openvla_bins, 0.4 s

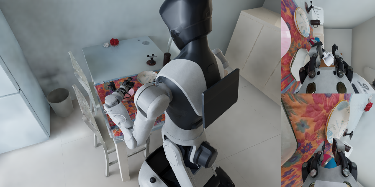R 126 -88 1504, -32 5 95, -30 -95 -5, 23. L -71 -93 1321, 46 -65 60, -8 -70 -71, 30. Camera 1054, 0 -72 -69

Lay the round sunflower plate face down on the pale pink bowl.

123 134 151 128 128 128 47 128 128 128 128 128 128 64
